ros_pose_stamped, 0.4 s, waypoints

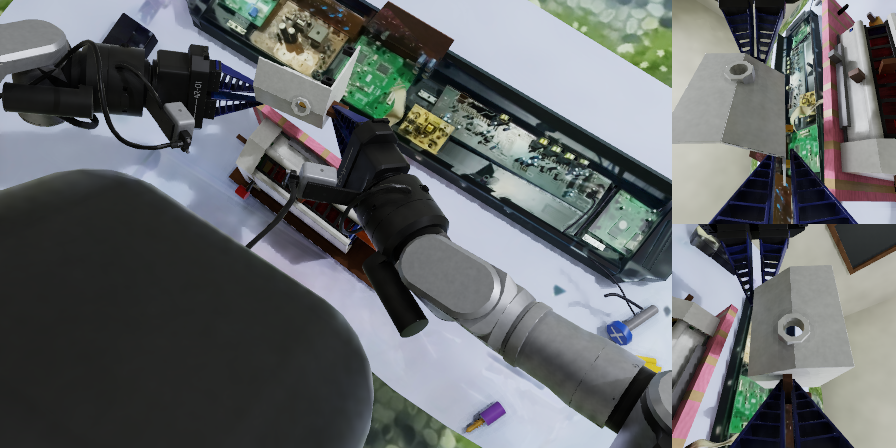R 385 83 258, 42 83 -37, 60 5 80, 8. L 359 192 229, 51 -80 -33, -60 -5 -80, 15. Camera 145 -71 989, 15 10 -98, 54 -84 0
right_pose: {position: {x: 0.3851, y: 0.0835, z: 0.2584}, orientation: {x: -0.400, y: -0.725, z: -0.561, w: 0.018}}
right_gripper: {position: 0.0079}
left_pose: {position: {x: 0.3591, y: 0.1919, z: 0.2295}, orientation: {x: 0.438, y: -0.687, z: 0.579, w: 0.002}}
left_gripper: {position: 0.0152}

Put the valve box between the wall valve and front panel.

right_pose: {position: {x: 0.3844, y: 0.0844, z: 0.2590}, orientation: {x: -0.400, y: -0.725, z: -0.560, w: 0.020}}
right_gripper: {position: 0.0000}
left_pose: {position: {x: 0.3414, y: 0.2233, z: 0.2435}, orientation: {x: 0.436, y: -0.689, z: 0.578, w: 0.000}}
left_gripper: {position: 0.0154}
